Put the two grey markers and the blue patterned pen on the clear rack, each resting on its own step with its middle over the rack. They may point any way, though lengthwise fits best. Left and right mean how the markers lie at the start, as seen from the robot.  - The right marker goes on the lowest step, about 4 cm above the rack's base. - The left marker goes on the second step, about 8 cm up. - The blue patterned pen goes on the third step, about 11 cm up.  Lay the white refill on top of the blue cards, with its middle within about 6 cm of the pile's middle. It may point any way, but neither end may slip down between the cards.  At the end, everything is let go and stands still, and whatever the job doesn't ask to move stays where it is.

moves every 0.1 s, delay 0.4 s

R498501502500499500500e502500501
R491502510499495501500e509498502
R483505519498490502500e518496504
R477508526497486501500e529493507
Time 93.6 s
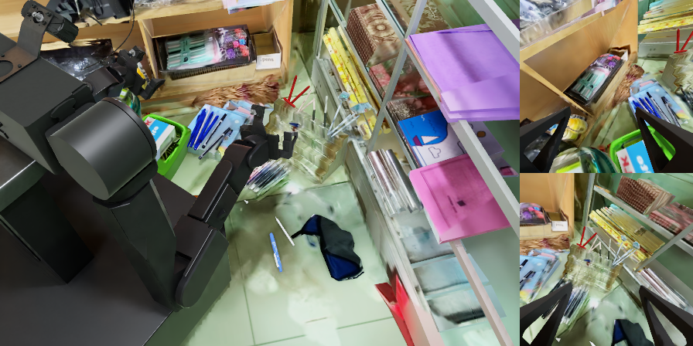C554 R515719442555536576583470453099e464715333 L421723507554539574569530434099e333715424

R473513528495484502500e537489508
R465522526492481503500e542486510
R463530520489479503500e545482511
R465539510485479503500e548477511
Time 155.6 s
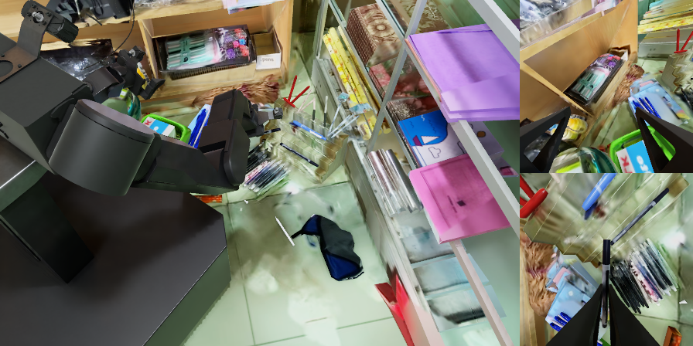C554 R503762477532590529509528404009e485698394 L421723507554539574569530434099e333715424

R531506481503520506500
R526507488504519507500e502498500
R523507494503517505500
R518503498502512503500
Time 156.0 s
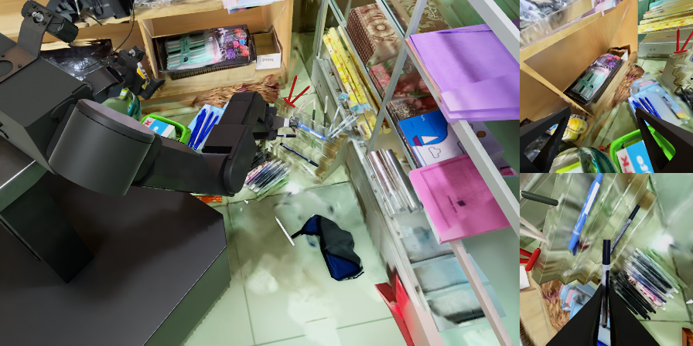C554 R515760472535590528483535408009e485700391 L421723507554539574569530434099e333715424

R510504504502510504500
R504508505502509505500
R502508505502508505500
R504506503501507503500
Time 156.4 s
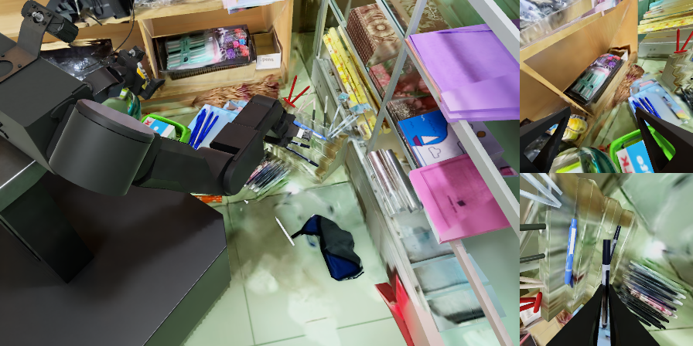C554 R526762468536590524460538417009e485699391 L421723507554539574569530434099e333715424

R500506500500504503500
R498507502500503504500
R499506504501504503500
R501506504501505503500
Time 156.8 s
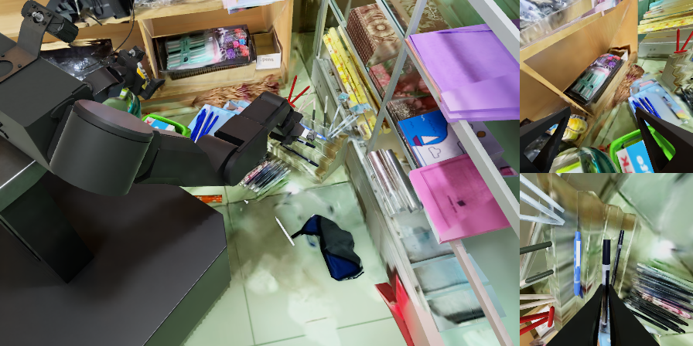C554 R530762471537590523450540423009e486696395 L421723507554539574569530434099e333715424

R500505505501505503500
R498506501500503503500
R495505500500501503500
R495505499
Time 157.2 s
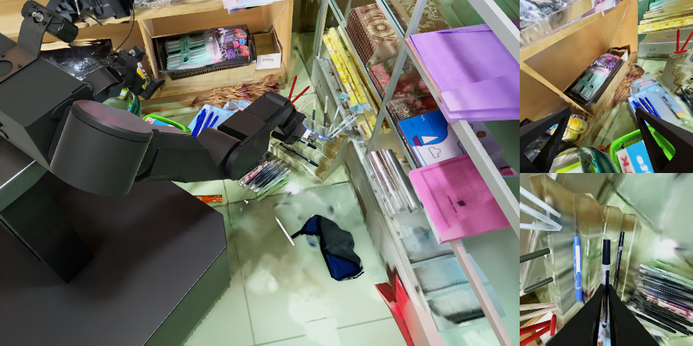C554 R532763472537590522446540426009e487694398 L421723507554539574569530434099e333715424

R495505499
R495504499
R496503500
R496503500
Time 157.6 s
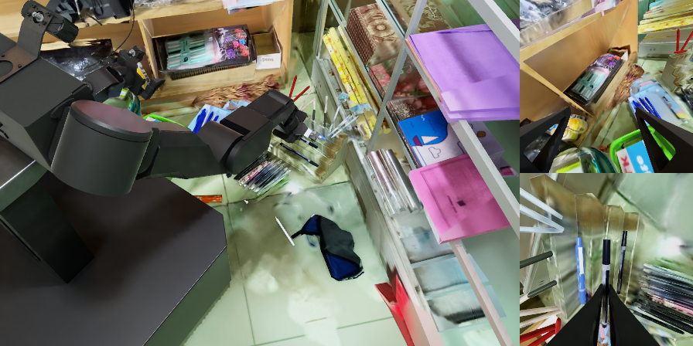C554 R533764473537591521443540428009e487692400 L421723507554539574569530434099e333715424

R496503500
R496503500
R496503500
R496503500
R496503500
R497503500
R498502500
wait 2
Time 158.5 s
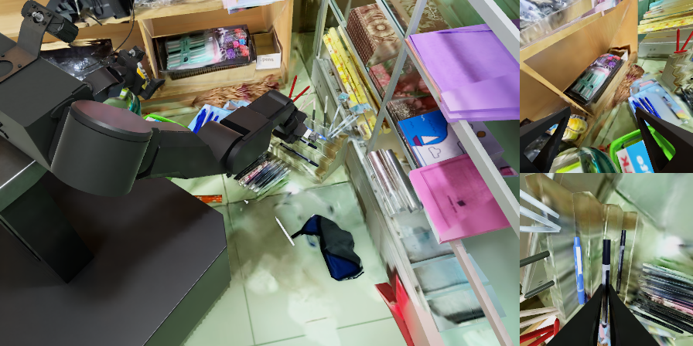C554 R532764473536591521443539428009e487692400 L421723507554539574569530434099e333715424

hold
R500506500502501499500
R502513500503501498500
R498513497
R498515495500500499500
R503510502504500497500
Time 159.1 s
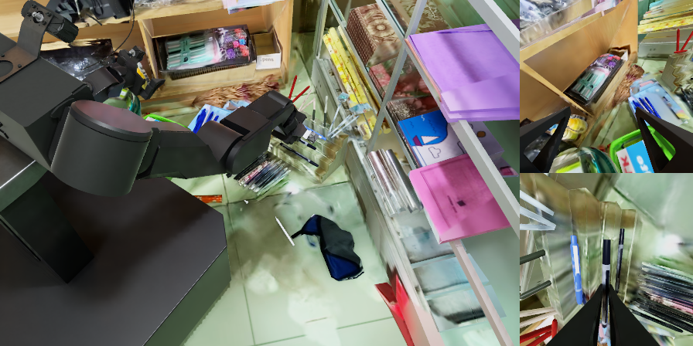C554 R532764473536591522443540429009e487692400 L421723507554539574569530434099e333715424

R500511498
R500511496500499498500
R503507500503499496500
R502506499502499497500
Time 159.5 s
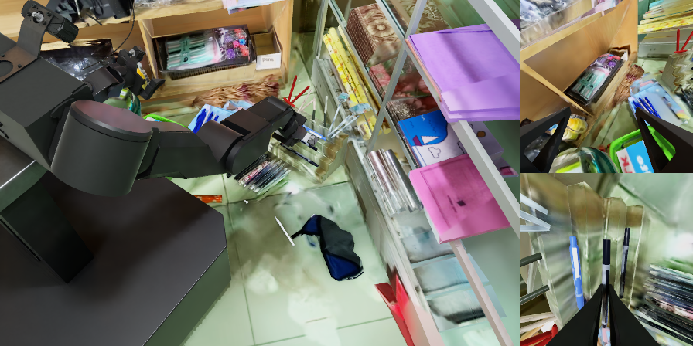C554 R534768475540587528443547433009e487692400 L421723507554539574569530434099e333715424

R501508497500499498500
R500509496500499498500
R501506497500499498500
R503500501501499497500
